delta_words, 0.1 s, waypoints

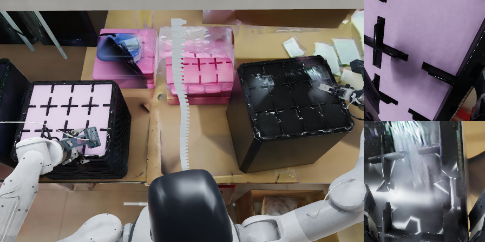R 558 875 537, -32 63 71, 92 38 7, 112. L -372 921 323, 21 87 45, 30 38 -88, 112. Camera 1216, -1 91 42, 100 1 0

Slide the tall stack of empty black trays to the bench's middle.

R left 17 down 2 near 1 tipnear 1 ccw 2 close 5 L left 6 up 5 away 8 tipaway 1 ccw 1 close 5
